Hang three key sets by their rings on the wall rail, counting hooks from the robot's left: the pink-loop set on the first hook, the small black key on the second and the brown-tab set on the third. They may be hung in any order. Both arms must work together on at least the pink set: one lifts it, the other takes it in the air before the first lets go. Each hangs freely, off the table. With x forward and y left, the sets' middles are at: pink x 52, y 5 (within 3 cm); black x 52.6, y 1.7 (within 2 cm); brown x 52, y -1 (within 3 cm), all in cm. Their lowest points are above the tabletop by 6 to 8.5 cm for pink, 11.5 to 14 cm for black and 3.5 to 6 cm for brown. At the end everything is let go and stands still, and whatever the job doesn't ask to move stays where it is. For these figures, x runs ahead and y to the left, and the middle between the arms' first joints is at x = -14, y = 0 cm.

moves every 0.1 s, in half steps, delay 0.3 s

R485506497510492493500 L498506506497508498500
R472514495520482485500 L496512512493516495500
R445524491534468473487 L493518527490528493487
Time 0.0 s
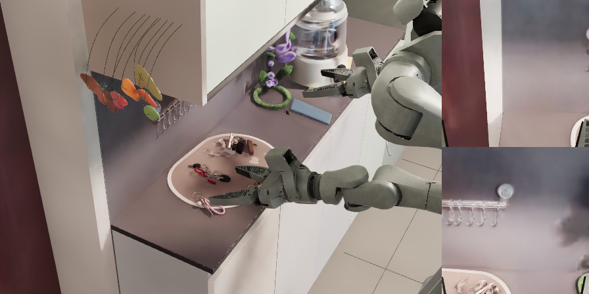C536 R568758682421541546551501586119e697712584 L500763572418535545549502587119e639708485

R429532489547460462487 L490524535487536491488
R419528487552456461485 L489526539487540491486
R414524483551452463492 L488524541486542492492
R417526485552452461487 L488528538484540491487
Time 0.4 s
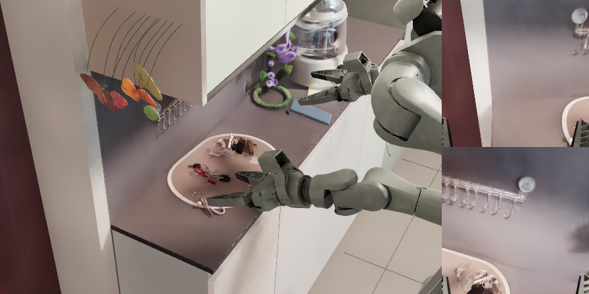C536 R560764681422547541532473591105e698720599 L500768574429544555564506577105e630713480

R419526489554454462491 L488528538484540491492
R420526495556452466486 L486528537484542491487
R423526502556450469491 L486528534484542491491e338496469
R426528504555448470487 L482526532484540491487
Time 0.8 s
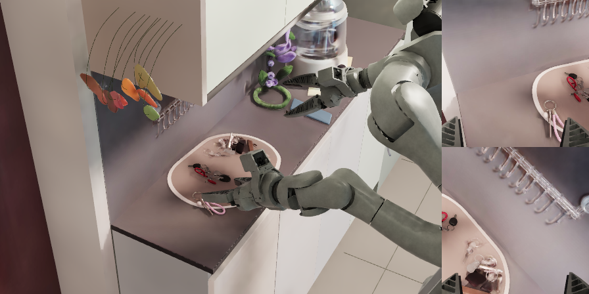C536 R545772676424556533490439579086e694732634 L500775581450555568583508555087e606721472

R427526510556446473491 L484528530481540492492
R427526510556444476486 L486524527484536491490
R426524511555444478491 L483518520487530494494
R426524511553446477487 L485510514492520497495
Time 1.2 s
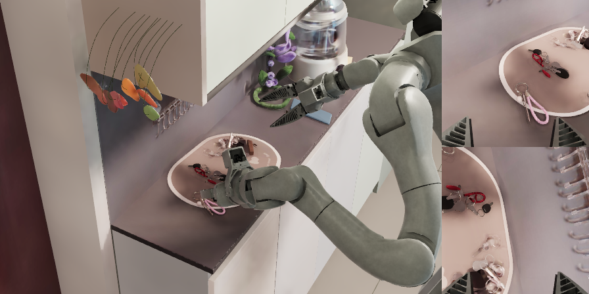C536 R532781672426562526450424542066e679732667 L499782587476565572596505528069e578720467

R424522510553446477492 L487502511496512499500
R422524503549444479489 L495498507497506500500
R421526501548442480493 L498496503
R422532499546440484494
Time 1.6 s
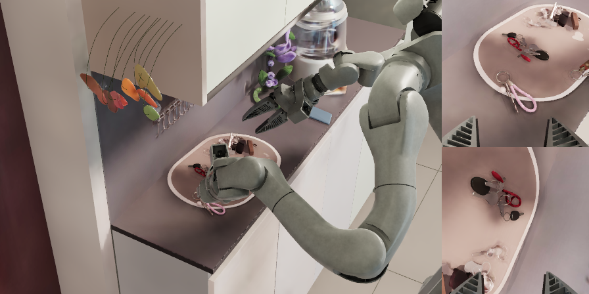C536 R521791672430568520429430489048e664729681 L497785589489571570599503513061e560715468

R425536496545438485500
R426538494542436486500
R424538493542434486500
R423536494542436486494
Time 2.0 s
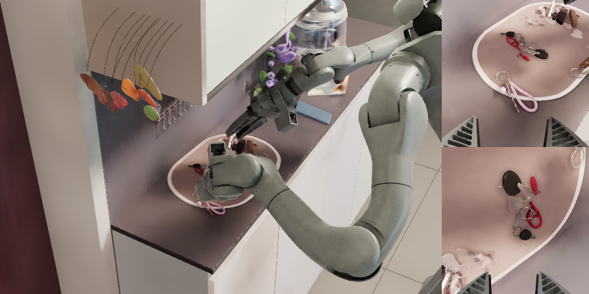C536 R508800671433573514436452439038e646731685 L497785589489571569599504512061e558714469

R423538492542436486494
R431530490535442488495
R438524490530450489500
R455512495522466493500
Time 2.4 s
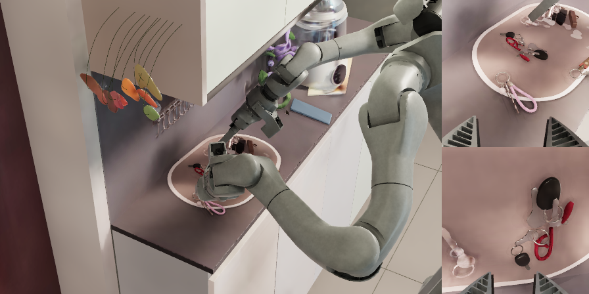C536 R495811670437578506470482406032e625731685 L497785589489571569599503512061e558714469

R469502495514480498500
R485502497507492497500
R495502497
hold
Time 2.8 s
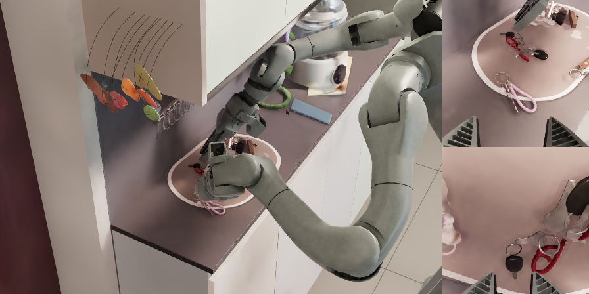C536 R486815669440580502495499400030e610728684 L497785589489571569599503512061e558714469

hold
hold
hold
hold
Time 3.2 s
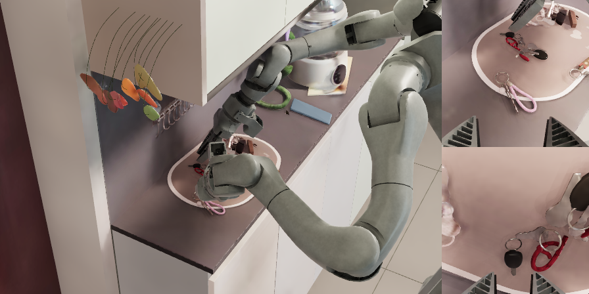C536 R486816669441581503496500400030e608728683 L497785589489571569599503512061e558714469

hold
R497504500
R497508500
R494508501500498497500
R492508501
R489506502
R493508500501500498500
R492508501
